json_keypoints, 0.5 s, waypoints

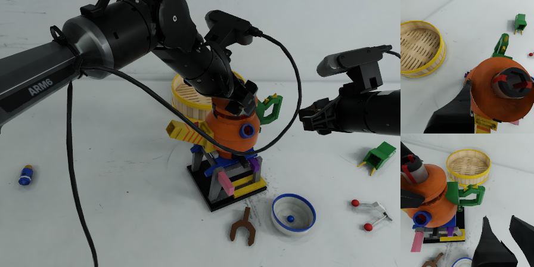R 410 -184 209, 74 32 -59, 39 -92 0, 33. L 427 -40 228, 41 -50 -76, -76 -65 2, 82. Camera 14 19 515, 74 -1 -67, 0 -100 1
{"right": {"points": [321.2, -221.4, 279.4, 400.0, -159.1, 208.6, 420.7, -207.9, 208.6]}, "left": {"points": [377.0, 19.7, 319.1, 388.0, -73.4, 228.6, 465.2, -7.3, 227.0]}}

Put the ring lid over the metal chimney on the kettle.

{"right": {"points": [321.2, -221.3, 279.5, 399.7, -158.6, 208.6, 421.0, -208.5, 208.6]}, "left": {"points": [377.6, 19.3, 312.4, 390.4, -72.4, 221.9, 464.5, -9.3, 220.6]}}
